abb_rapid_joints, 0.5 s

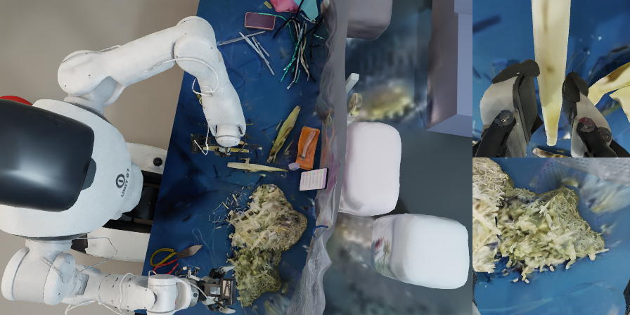R joints -90 -75 91 -127 -74 1 63, 455 -244 221, 82 12 -57, 14 -99 -1, 120. L joints -24 -66 67 -99 105 -23 21, 328 231 71, -13 -4 -99, -13 99 -2, 17. Camera 428 -72 1315, -3 22 -98, 99 16 0
T_ROB_R: MoveAbsJ [-90.3,-74.9,91.2,-127.4,-74.0,1.5,62.5], vmax, fine, tool0;
T_ROB_R: g_MoveTo 120.2;
T_ROB_L: MoveAbsJ [-24.4,-65.8,66.8,-98.8,104.8,-23.3,20.7], vmax, fine, tool0;
T_ROB_L: g_MoveTo 17.1;

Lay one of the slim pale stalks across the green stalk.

T_ROB_L: MoveAbsJ [-21.2,-60.4,74.0,-80.8,110.4,-12.5,35.6], vmax, fine, tool0;
T_ROB_L: g_MoveTo 0.0;
